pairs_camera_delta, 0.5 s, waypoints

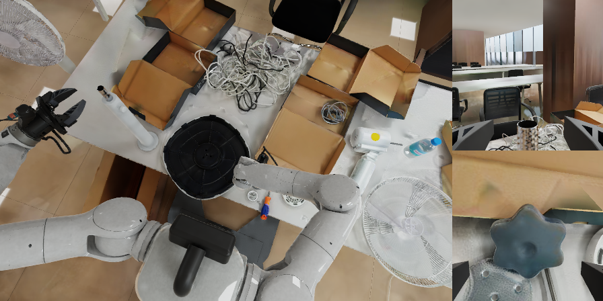R 175 104 1049, 43 8 90, 82 37 -43, 81. L -450 -161 701, 75 -64 14, 66 72 -23, 59. Camera 1120, 0 -31 -95

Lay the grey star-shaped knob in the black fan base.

R: position x=+33 y=+2 z=+59 rotation rx=-0.1 ry=+0.2 rz=-0.1 grip=+1 | L: position x=+0 y=+0 z=+0 grip=+1
